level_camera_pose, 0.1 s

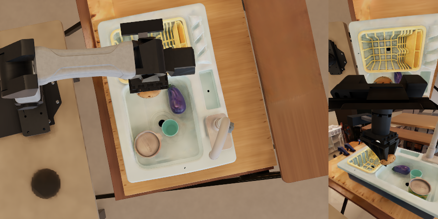R -34 1378 155, -6 99 8, 99 5 13, 33. Camera 1468, 0 100 8, 100 0 0
R491845289494599508599505513033

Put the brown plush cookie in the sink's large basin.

R493848281497600504599502516022
